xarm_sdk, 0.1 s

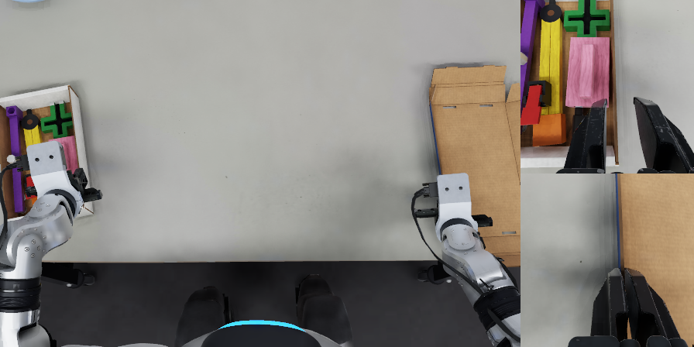R 297 -309 32, 71 -12 -70, 7 -97 23, 3. L 299 319 93, 63 14 -76, 24 -97 2, 20. Camera 60 6 938, 28 1 -96, 3 -100 0
right.set_servo_cartesian([296.8, -308.6, 32.5, 161.8, -42.7, 16.5])
right.set_gripper_position(27)
left.set_servo_cartesian([299.5, 319.1, 93.2, 178.7, -40.4, 14.4])
left.set_gripper_position(204)

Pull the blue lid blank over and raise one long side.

right.set_servo_cartesian([298.0, -312.9, 33.8, 175.4, -44.3, 6.5])
right.set_gripper_position(0)
left.set_servo_cartesian([298.2, 323.1, 93.3, 180.2, -40.2, 13.7])
left.set_gripper_position(209)
